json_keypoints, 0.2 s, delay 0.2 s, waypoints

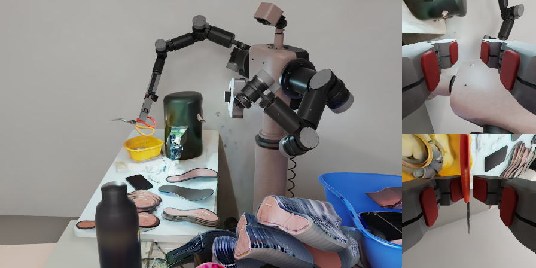R 532 -439 201, 43 52 -74, 1 82 58, 11. L 249 80 448, -32 -92 -21, -15 -17 97, 45. Camera 945 1617 889, -32 -88 -34, -94 34 0
{"right": {"points": [481.2, -501.3, 289.6, 532.2, -451.9, 191.6, 532.6, -426.7, 209.4]}, "left": {"points": [288.3, 190.6, 473.3, 244.3, 74.5, 479.6, 254.3, 85.6, 415.9]}}

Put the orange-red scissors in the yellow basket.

{"right": {"points": [481.1, -522.8, 200.5, 534.7, -459.2, 112.7, 532.9, -436.7, 133.2]}, "left": {"points": [289.2, 190.4, 474.6, 244.5, 74.0, 482.1, 255.1, 86.3, 414.6]}}
